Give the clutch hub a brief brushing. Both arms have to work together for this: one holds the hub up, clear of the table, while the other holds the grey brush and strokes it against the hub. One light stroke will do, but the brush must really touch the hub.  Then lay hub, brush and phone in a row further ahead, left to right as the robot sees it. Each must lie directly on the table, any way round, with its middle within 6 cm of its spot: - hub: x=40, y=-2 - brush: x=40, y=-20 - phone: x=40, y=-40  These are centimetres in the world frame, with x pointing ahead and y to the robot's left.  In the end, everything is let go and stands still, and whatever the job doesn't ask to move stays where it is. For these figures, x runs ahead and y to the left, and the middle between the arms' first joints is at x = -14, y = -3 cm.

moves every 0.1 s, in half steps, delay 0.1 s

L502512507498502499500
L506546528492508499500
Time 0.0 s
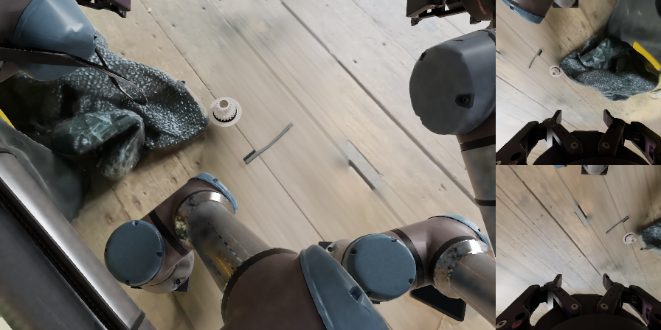C570 R576608350503588547400502503087 L436607358501587549400497508087

L518600557482516497500
L541666585471526497500
L576734601460536499500
L571700582466530499500
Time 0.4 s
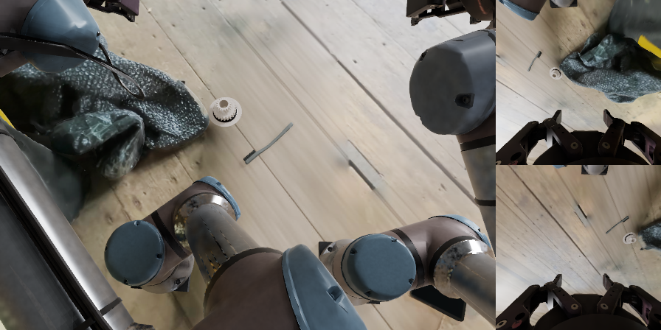C570 R576608350503588547400502503087 L437618364505590543401498514087

L605744576460538503500
L586684549471528503500
L620728539467534508500
L596674523474526507500
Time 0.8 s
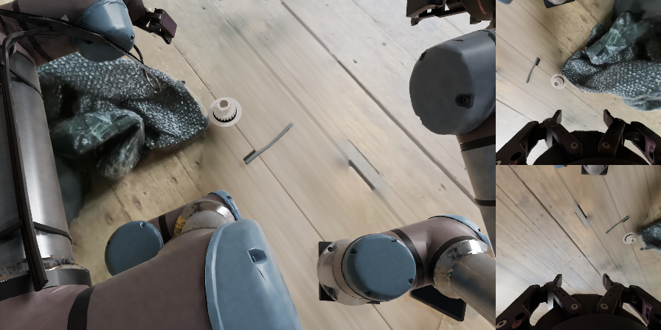C570 R576608350503588547400502503087 L448644374509596528404501528087

L629720506470534512500
L649746482466538516500
L624704476473532515500
L629710457472534517500
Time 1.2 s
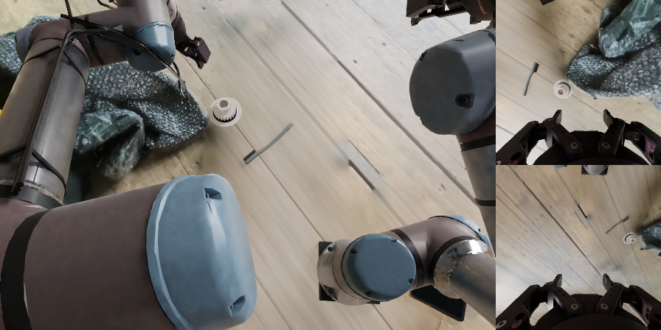C570 R576608350503588547400502503087 L462669375508599514409501541087

L615688444474530516500
L595656445479526515500
L566610457485518511500
L542568471491512507500
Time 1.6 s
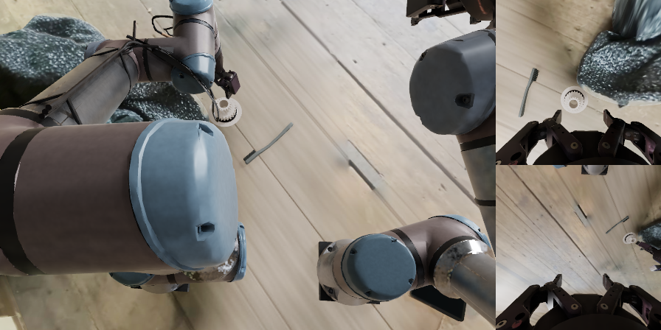C570 R576608350503588547400502503087 L476692370502600503414500552087

L522536483496506505500
L510518491
L504510495
L503506497
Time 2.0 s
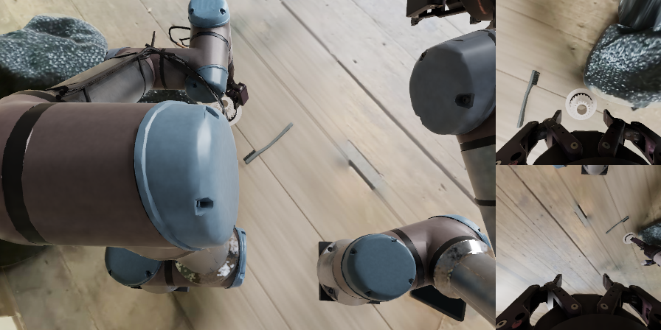C570 R576608350503588547400502503087 L480698368500600500416500555087

hold
hold
hold
hold
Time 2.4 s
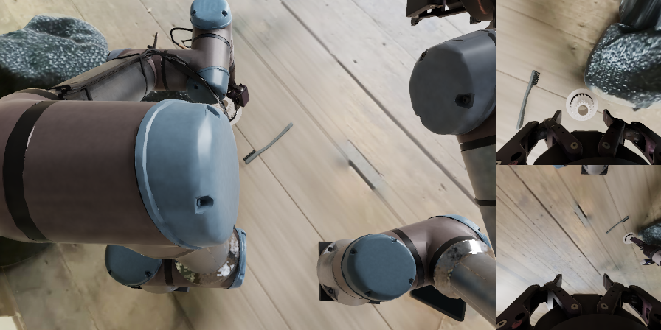C570 R576608350503588547400502503087 L480698367500600500417499555087

hold
L497508501500500500493
L497518501500500500493
L496528500500500500486
L496534500500500500486
L496536500500500500483
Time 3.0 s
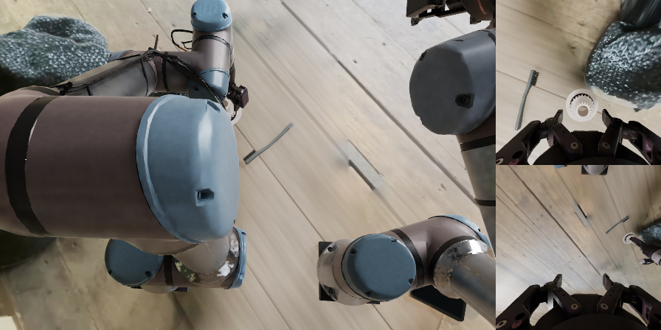C570 R576608350503588547400502503087 L480700367499600500417499555081

L497534501500500500485
L497530501500500500490
L499524502500500500492
L499518502
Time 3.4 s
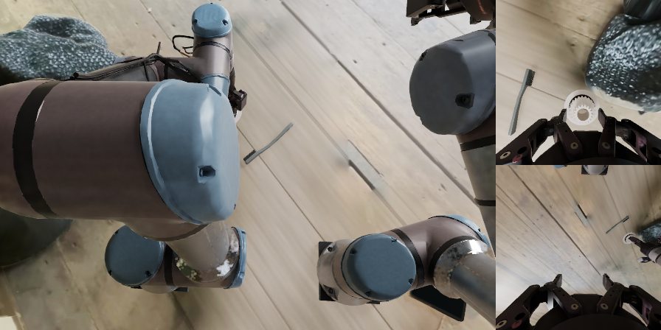C570 R576608350503588547400502503087 L480704367499600500417499555067

L499514502
L500508500500500500460
L498506499500500500460
L498502499500500500460
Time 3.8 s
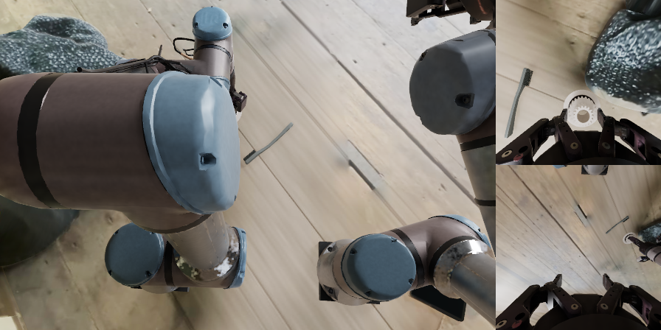C570 R576608350503588547400502503087 L480706368499600500417499555065

hold
L500498500500500500460
L500498500500500500460
L500452500500500500460
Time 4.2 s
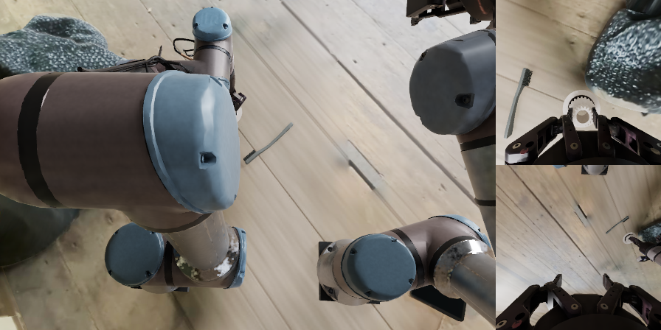C570 R576608350503588547400502503087 L480706367499600500417499555043

L500404500500500500460
L499406502
L500420504
L499450502
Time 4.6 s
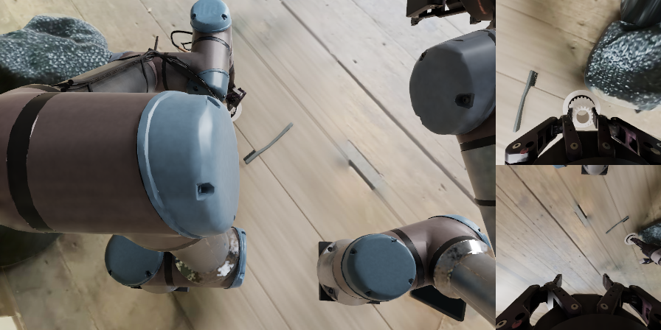C570 R576608350503588547400502503087 L480699367499600500417500555043

L499472502
L499484502
L500490504
L500492504
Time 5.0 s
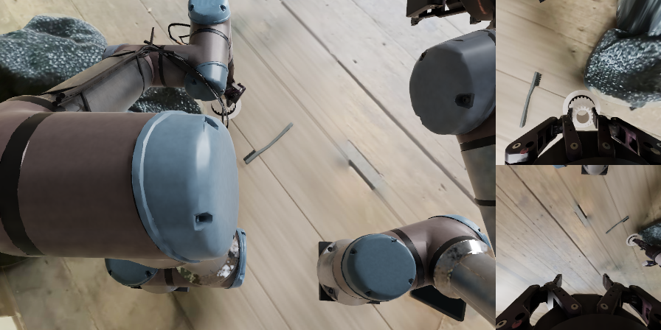C570 R576608350503588547400502503087 L480695367499600500417500555043

L501496503
hold
hold
hold
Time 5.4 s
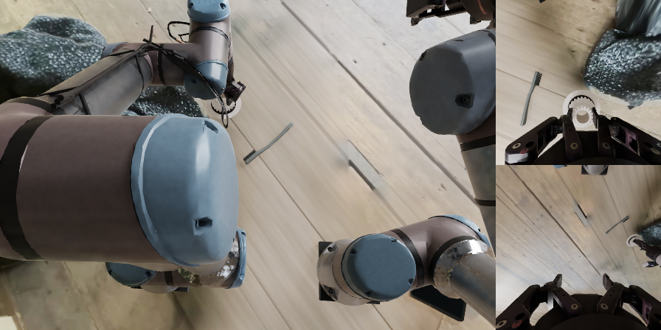C570 R576608350503588547400502503087 L480694367499600500417499555043

hold
L499502502497500497490
L498502506491502494490
L496502511483504489490
L492500516472504484490
L489494523462506476490
L484486528454506469490
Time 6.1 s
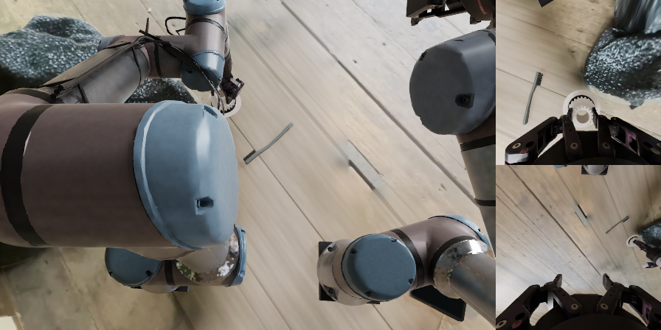C570 R576608350503588547400502503087 L479694369503600494417506556043

L483478532451504461490
L479466537449502456490
L476456538449500450490
L475446542450496448490
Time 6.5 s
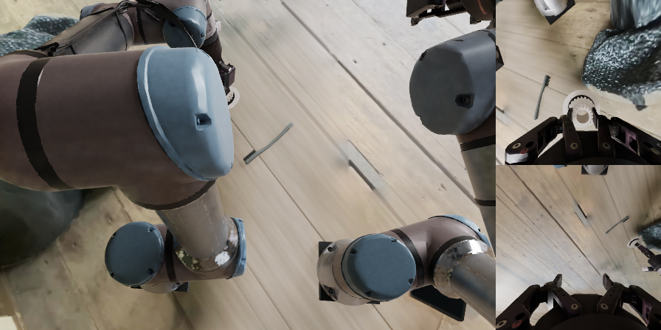C570 R576608350503588547400502503087 L477692373517595475421528554043

L472438543453494445490
L472436543459490447490
L473436541465490452490
L475444535473490459490
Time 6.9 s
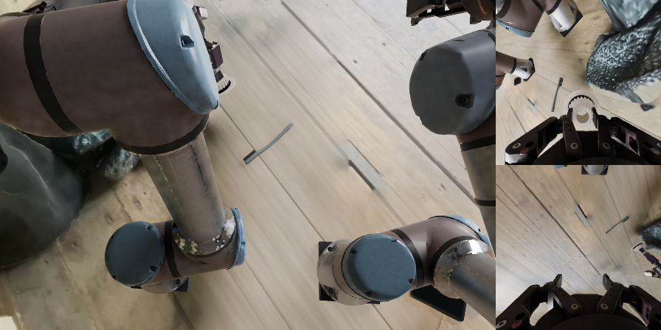C570 R576608350503588547400502503087 L474685378537583458429555545043

L481456527480492468490
L486472518487494480490
L494484510492496488490
L496492505496498494490
